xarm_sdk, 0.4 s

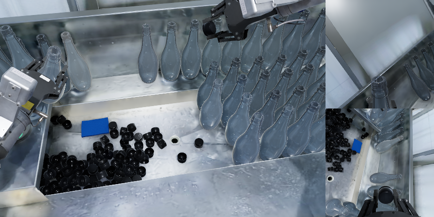R 584 -161 416, 42 69 -59, 72 15 68, 28. L 594 192 350, 91 -42 2, -35 -78 -52, 36. Camera 107 26 746, 63 -11 -77, -16 -99 0
right.set_servo_cartesian([584.3, -161.3, 416.4, 130.9, -25.5, 127.8])
right.set_gripper_position(339)
left.set_servo_cartesian([594.1, 191.9, 350.0, -88.3, -58.5, -116.3])
left.set_gripper_position(438)

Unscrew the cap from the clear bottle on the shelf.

right.set_servo_cartesian([586.6, -169.3, 427.3, 132.2, -24.8, 127.4])
right.set_gripper_position(202)
left.set_servo_cartesian([616.7, 263.7, 345.0, -108.9, -79.6, -88.5])
left.set_gripper_position(0)
